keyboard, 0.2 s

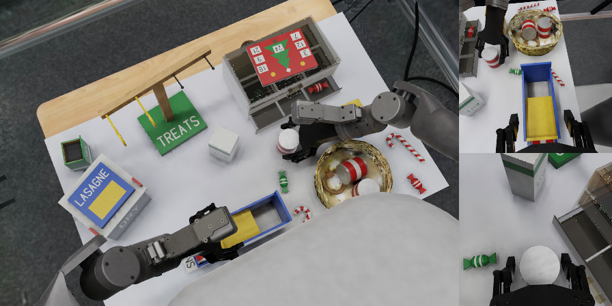R 130 978 299, -71 71 -1, -2 0 100, 64. L -1 833 89, 67 67 32, 43 0 -90, 64. Camera 1012, 0 96 27, 100 0 0

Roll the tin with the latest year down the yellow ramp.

R> x40
